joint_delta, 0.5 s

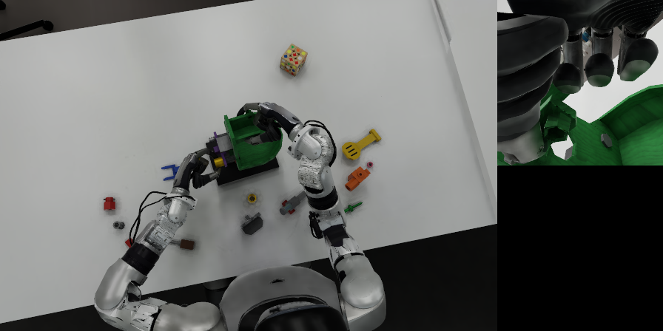R joints -45 -8 6 -7 -44 43 63, 373 3 217, -8 84 -54, -99 -10 -2, 49, tips -11 -71 135, -12 -133 134, 2 -77 89, 16 -82 84, 33 -86 75. L joints -29 64 -52 -15 -42 12 18, 335 80 117, 13 -91 -38, 99 14 1, 21, tips -4 79 133, -6 113 132, 3 80 84, 18 83 80, 32 84 73. Camera 136 38 864, 24 -4 -97, -17 -99 0

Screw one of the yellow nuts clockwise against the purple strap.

R500500500500500500499486t500500500i500500500r500500500 L569434482599761304639484t500500500
